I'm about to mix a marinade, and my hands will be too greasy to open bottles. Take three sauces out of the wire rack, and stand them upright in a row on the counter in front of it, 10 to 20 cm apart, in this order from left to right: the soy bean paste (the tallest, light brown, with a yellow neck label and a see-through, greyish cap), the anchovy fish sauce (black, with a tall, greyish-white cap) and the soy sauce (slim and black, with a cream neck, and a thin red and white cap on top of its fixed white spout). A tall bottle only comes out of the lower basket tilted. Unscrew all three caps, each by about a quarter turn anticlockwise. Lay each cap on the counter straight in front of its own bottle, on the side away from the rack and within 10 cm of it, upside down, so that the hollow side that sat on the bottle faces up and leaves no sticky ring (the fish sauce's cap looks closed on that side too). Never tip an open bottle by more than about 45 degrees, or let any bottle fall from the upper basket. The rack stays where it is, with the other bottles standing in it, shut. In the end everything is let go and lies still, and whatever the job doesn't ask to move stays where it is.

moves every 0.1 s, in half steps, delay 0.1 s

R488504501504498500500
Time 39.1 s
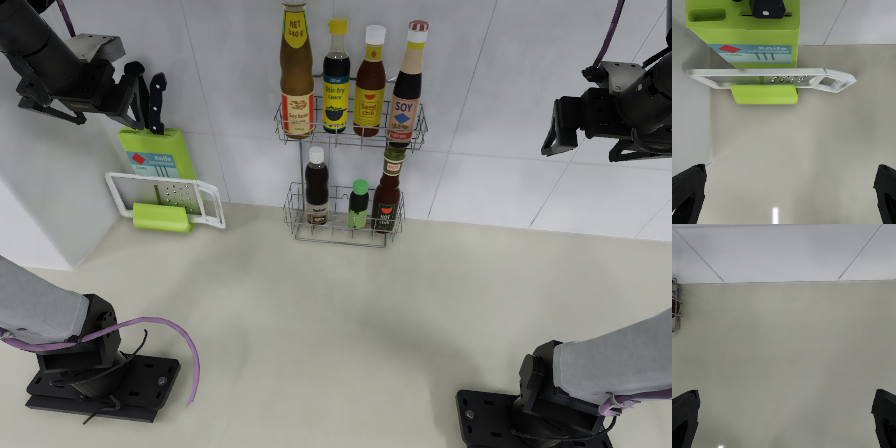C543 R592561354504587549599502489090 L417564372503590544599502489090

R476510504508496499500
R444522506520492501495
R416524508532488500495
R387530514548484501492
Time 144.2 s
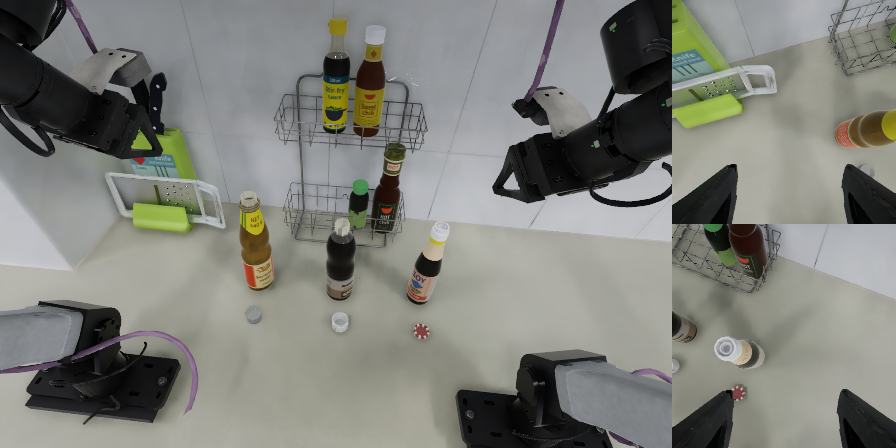C543 R564564339483581556596500529054 L436563354522580556592501462056

R496480502506498504500
R498482502506498502500
R498488502
R498494500
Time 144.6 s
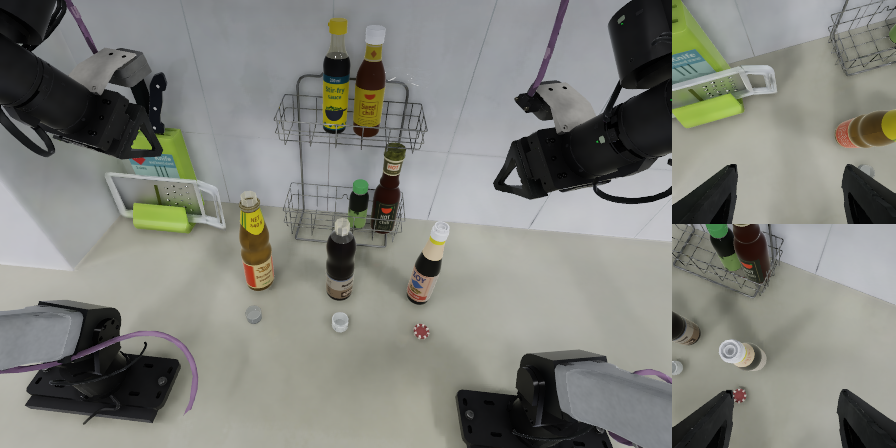C543 R564563339482580557595500530054 L436563354522580556592501462056

hold
hold
hold
hold
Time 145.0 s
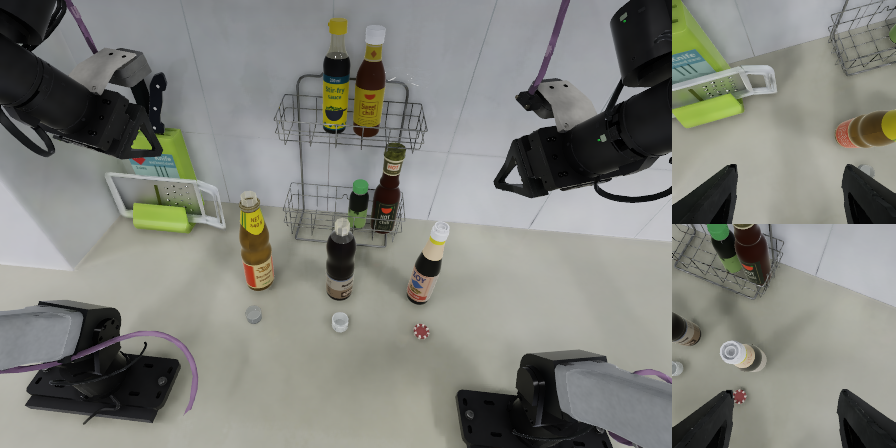C543 R564562339482580557595500530054 L436563354522580556592501462056

hold
hold
hold
hold
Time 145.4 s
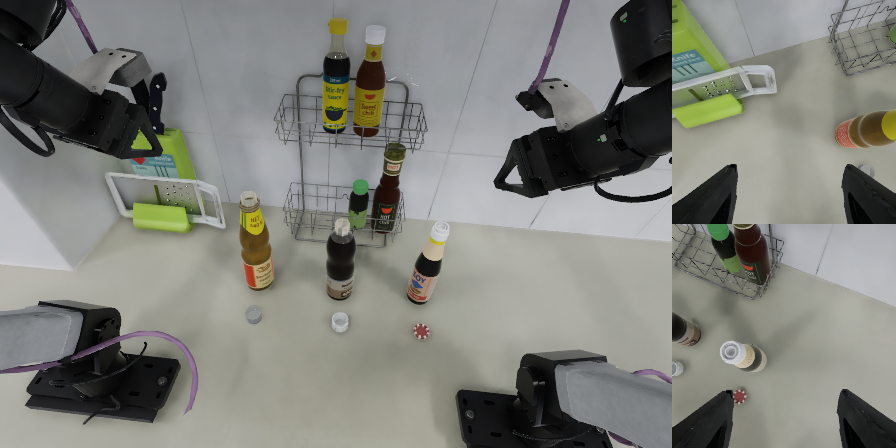C543 R564562339482580557595500530054 L436563354522580556592501462056

hold
hold
hold
hold
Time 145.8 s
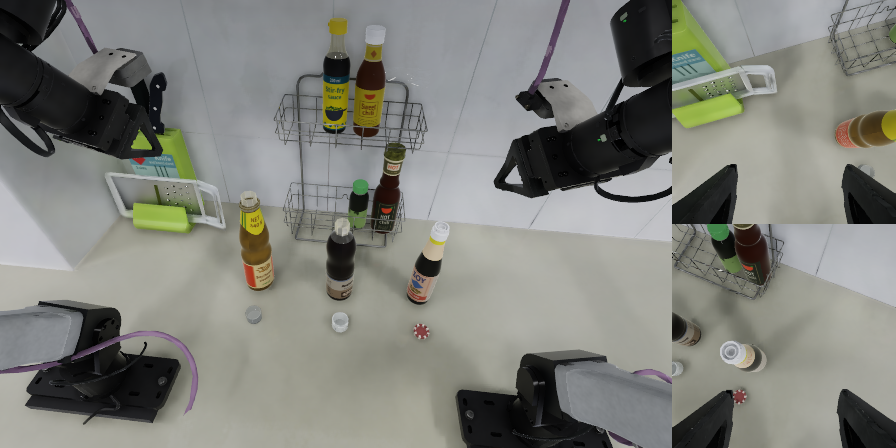C543 R564562339482580557595500530054 L436563354522580556592501462056

done
